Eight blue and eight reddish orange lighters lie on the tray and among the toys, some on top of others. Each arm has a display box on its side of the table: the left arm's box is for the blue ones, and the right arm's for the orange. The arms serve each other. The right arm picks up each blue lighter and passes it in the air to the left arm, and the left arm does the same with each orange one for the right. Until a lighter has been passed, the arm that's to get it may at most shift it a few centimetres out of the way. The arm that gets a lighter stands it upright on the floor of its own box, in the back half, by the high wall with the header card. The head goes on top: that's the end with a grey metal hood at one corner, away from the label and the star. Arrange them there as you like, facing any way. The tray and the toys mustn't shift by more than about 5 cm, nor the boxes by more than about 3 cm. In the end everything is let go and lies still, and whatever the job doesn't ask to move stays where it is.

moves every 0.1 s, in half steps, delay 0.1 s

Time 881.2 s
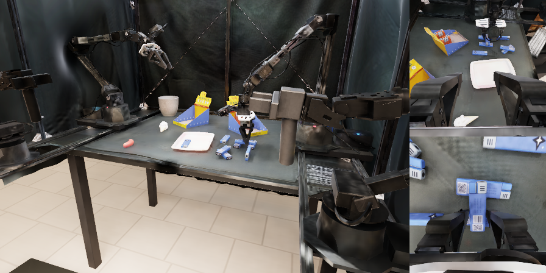C518 R545583481501600499473500404025 L463512527577558472531505595045

R501500502500500500476
R499500503501500502476
R499476503 L509500496
R497454503 L518500492
R481434511502502510490 L526498491
R461424517503502518490 L530492489
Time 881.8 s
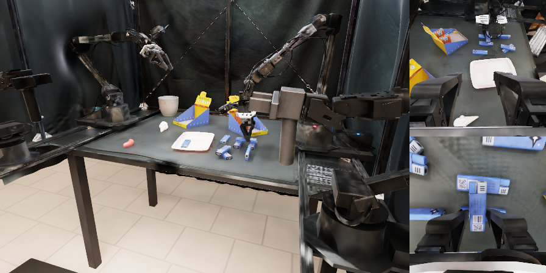C518 R546579481501600499473500404025 L465514526576559472531505595045

R465442515503502516490 L523488492
R451456523504502524490 L526488491
R435462530505502533490 L533490490
R440468528505502531490 L529490492
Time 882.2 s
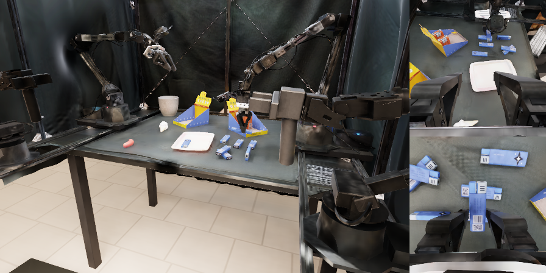C518 R538570484488599501472498404025 L470515524575560472531505595045

R437462532505504531490 L531490491
R433456536506504534490 L536492489
R440458533506504530490 L533490490
R439452535507504532490 L535490491
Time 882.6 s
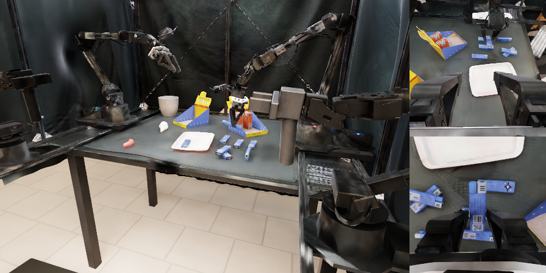C518 R531566488474596504471496404025 L474516523575560472531505595045

R436444539509504535490 L539492490
R443448535509504531490 L535492491
R445444539510504533490 L535492489
R443436544511504535490 L538492488498498494500
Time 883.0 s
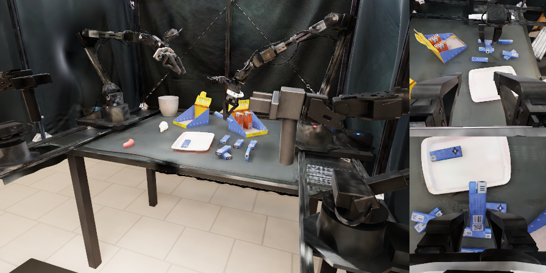C518 R522560493458591509470495405025 L480517521575560472531505595045

R448438540510504533490 L533492490
R451434543512504532490 L533494490
R451428543512504534490 L535494489
R455430541512504532490 L533492490
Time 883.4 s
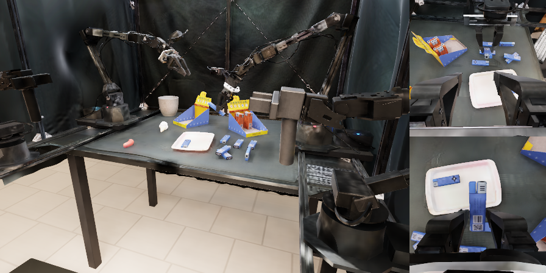C518 R515552499444582514469496405025 L485519519576560473531504595045

R461430541511506530490 L528492490
R465432539512506528490 L525490491
R468432536511504526490 L523490492
R472440532510504524490 L520486496
